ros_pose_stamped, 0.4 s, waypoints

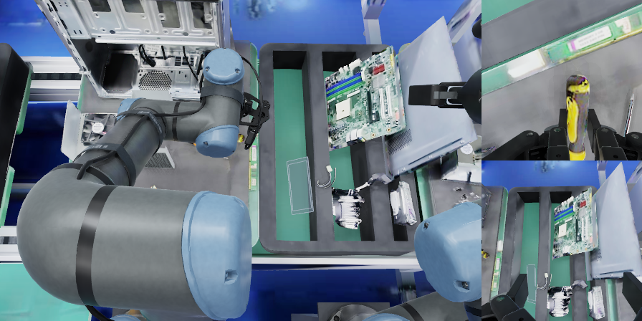R 373 -288 435, 48 1 -88, 0 -100 -2, 88. L 490 53 28, 0 -1 -100, -92 39 0, 21. Camera 73 22 985, 34 0 -94, 0 -100 0
right_pose: {position: {x: 0.3732, y: -0.2880, z: 0.4350}, orientation: {x: -0.969, y: 0.002, z: -0.246, w: 0.008}}
right_gripper: {position: 0.0876}
left_pose: {position: {x: 0.4903, y: 0.0530, z: 0.0284}, orientation: {x: 0.552, y: -0.834, z: 0.001, w: 0.003}}
left_gripper: {position: 0.0207}

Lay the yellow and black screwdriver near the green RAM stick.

left_pose: {position: {x: 0.4904, y: 0.0531, z: 0.0442}, orientation: {x: 0.552, y: -0.834, z: 0.002, w: 0.002}}
left_gripper: {position: 0.0003}
